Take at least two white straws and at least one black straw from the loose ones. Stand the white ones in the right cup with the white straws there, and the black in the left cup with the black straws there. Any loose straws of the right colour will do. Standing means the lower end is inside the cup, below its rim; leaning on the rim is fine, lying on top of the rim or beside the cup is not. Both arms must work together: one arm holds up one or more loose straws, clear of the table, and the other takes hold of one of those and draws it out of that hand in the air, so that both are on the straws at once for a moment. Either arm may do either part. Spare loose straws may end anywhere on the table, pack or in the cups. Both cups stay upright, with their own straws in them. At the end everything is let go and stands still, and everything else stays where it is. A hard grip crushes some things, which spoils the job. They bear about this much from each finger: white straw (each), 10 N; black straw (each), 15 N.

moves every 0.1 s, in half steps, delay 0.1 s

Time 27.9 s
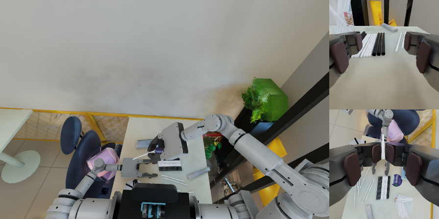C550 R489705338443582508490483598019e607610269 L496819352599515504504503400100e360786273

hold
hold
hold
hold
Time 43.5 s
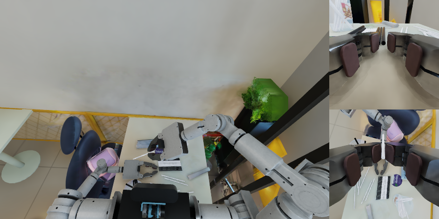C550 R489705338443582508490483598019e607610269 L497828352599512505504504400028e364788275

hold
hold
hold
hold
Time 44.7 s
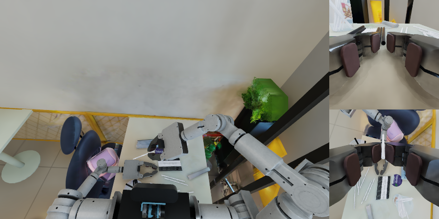C550 R489705338443582508490483598019e607610269 L497828352599512505504504400029e364788275

hold
hold
L500500500500500500506
hold
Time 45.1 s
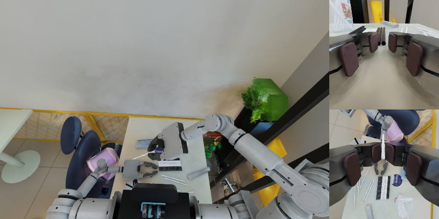C550 R489705338443582508490483598019e607610269 L497828352599512505504504400030e364788275

hold
hold
hold
hold
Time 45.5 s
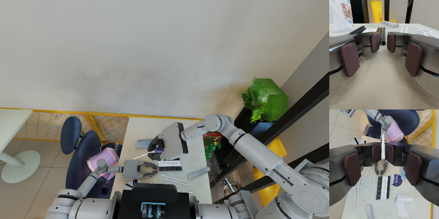C550 R489705338443582508490483598019e607610269 L497828352599512505504504400028e364788275

hold
hold
hold
hold
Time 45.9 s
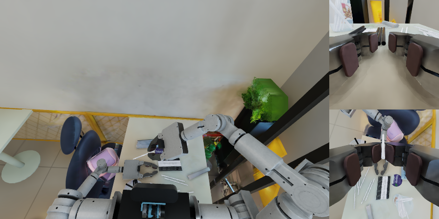C550 R489705338443582508490483598019e607610269 L497828352599512505504504400032e364788275

hold
L500500500500500500505
R507504514502498496500e497500507
R528516549506496492500e494504532
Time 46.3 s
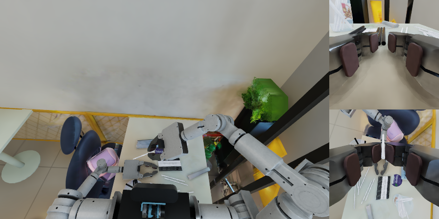C550 R489705338443582508490483598019e607610270 L497828352599512505504504400027e364788275

R558532594509494485500e492510563 L500500500500500500507
R586554631509492476500e485518592
R614574658510490469500e479530614
R641590670511490463500e480540623 L500500500500500500506
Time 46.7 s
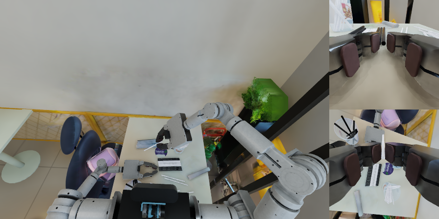C550 R504713360455588512482478596019e605613284 L497828352599512505504504400029e364788275

R660598668508492460500e481552624
R666600654504494460500e479560619
R663596632501496461500e480564608 L500500500500500500505
R648584603498496466500e483560587
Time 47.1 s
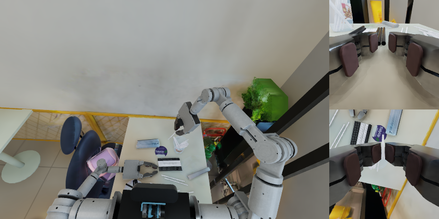C550 R538732394481597515470480593019e601623307 L497828352599512505504504400029e364788275

R614564572499498475500e487550565
R570540540499500484500e494530537
R524516514499500493500e497514516
R504502502
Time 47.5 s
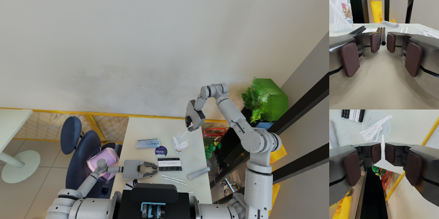C550 R559744408498599514465486593019e599632319 L497828352599512505504504400029e364788275

R498500499
hold
L500502500500500500505
hold
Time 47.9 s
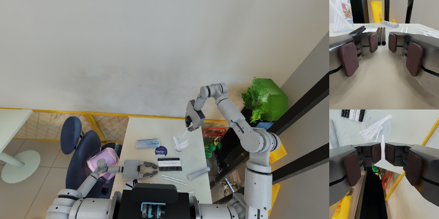C550 R559744408498599514465486593019e599632320 L497828352599512505504504400032e364788275

hold
L500500500500500500506
hold
hold
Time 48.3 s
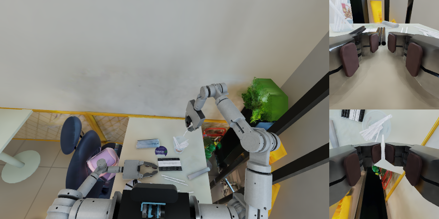C550 R559744408498599514465486593019e599632320 L497828352599512505504504400027e364788275

L500500500500500500506
hold
hold
L500500500500500500505
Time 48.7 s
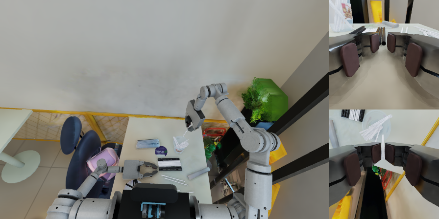C550 R559744408498599514465486593019e599632320 L497828352599512505504504400029e364788275

hold
hold
hold
hold
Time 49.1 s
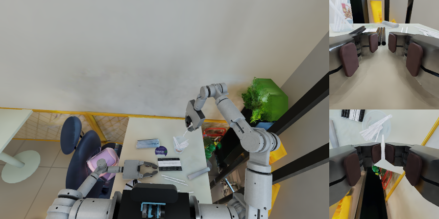C550 R559744408498599514465486593019e599632320 L497828352599512505504504400028e364788275

hold
hold
hold
L500500500500500500505
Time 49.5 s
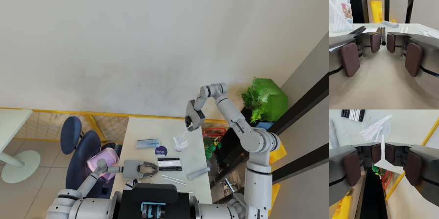C550 R559744408498599514465486593019e599632320 L497828352599512505504504400028e364788275

hold
hold
L500500500500500500505
hold
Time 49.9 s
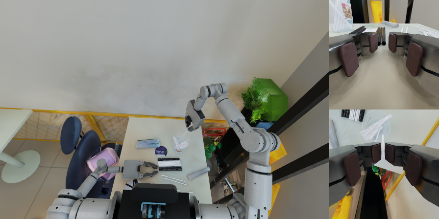C550 R559744408498599514465486593019e599632320 L497828352599512505504504400032e364788275

hold
L500500500500500500506
hold
hold
